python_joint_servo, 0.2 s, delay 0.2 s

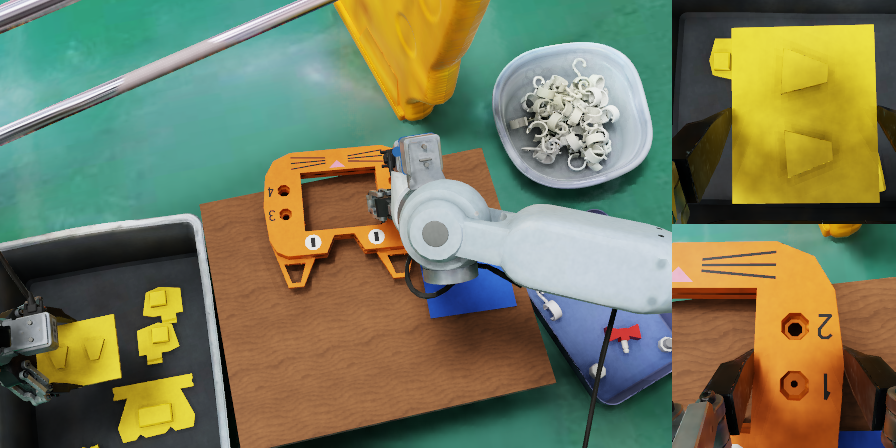R joints -20 55 -46 96 103 -17 65, 510 -115 191, 49 -2 -87, -6 -100 -1, 55. L joints 50 -30 -1 -77 0 -6 72, 381 354 183, 0 -46 -89, -100 0 0, 87. Camera 114 61 1193, 35 -8 -94, -21 -98 0
right.servo_j([-0.353, 0.954, -0.808, 1.675, 1.800, -0.288, 1.134])
right.gripper.move(0.055)
left.servo_j([0.869, -0.524, -0.020, -1.345, 0.003, -0.109, 1.253])
left.gripper.move(0.087)

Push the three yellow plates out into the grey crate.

right.servo_j([-0.455, 1.004, -0.843, 1.816, 1.734, -0.185, 1.291])
right.gripper.move(0.040)
left.servo_j([0.771, -0.657, 0.066, -0.995, 0.096, -0.328, 1.199])
left.gripper.move(0.073)
